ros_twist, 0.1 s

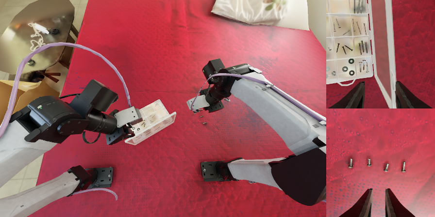R 290 -244 122, 0 -1 -100, 96 26 0, 14. L 177 91 197, -8 -43 -90, -88 -39 26, 33. Camera 108 -32 633, 34 -2 -94, -5 -100 0

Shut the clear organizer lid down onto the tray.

right_twist: {linear: {x: 0.000, y: 0.000, z: 0.000}, angular: {x: 0.00, y: 0.00, z: 0.00}}
right_gripper: {position: 0.013}
left_twist: {linear: {x: 0.128, y: 0.060, z: -0.054}, angular: {x: -0.26, y: 0.56, z: 0.08}}
left_gripper: {position: 0.032}
